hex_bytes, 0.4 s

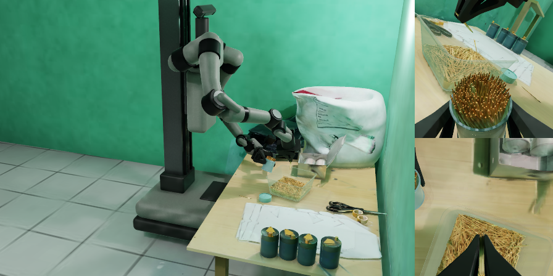R 369 722 1701, 23 90 36, 96 -14 -26, 5. L 289 780 1789, 25 5 -97, -88 -40 -24, 48. Base. Camera 848, 0 34 94, 100 0 0

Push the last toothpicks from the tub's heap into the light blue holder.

9A073B728683A69A44FFF8008008008008008008AA800800800
